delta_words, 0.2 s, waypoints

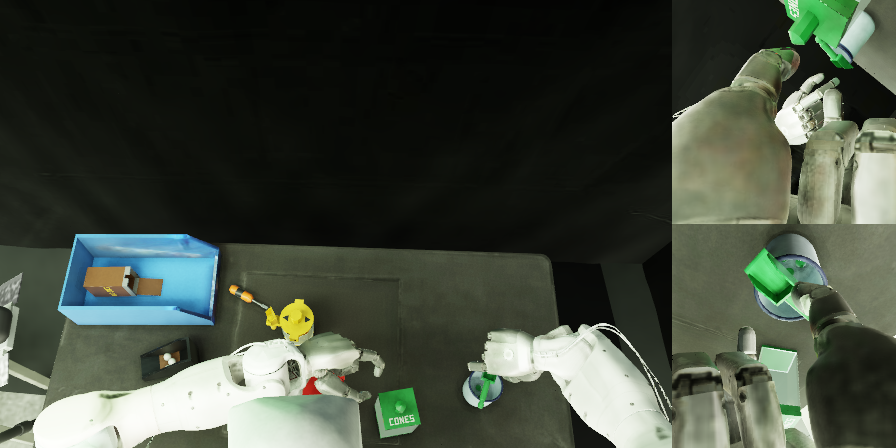R 340 1172 289, 6 98 18, 91 2 -42, 44, tips -56 -68 198, -54 -121 197, -28 -80 96, -7 -84 89, 10 -90 78. L 79 1122 244, 66 67 -33, 46 -1 89, 35, tips -45 72 196, -43 115 195, -26 77 97, -6 78 93, 13 85 83. Camera 1311, 1 88 47, 100 -1 0

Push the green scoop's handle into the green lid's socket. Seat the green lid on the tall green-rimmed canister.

R right 3 down 3 near 3 tipaway 1 ccw 2 tipright 1 open 2t500499500i500501500 L right 34 down 11 near 17 tipaway 1 cw 7 tipleft 2 open 3t500500500i500500500r500500500
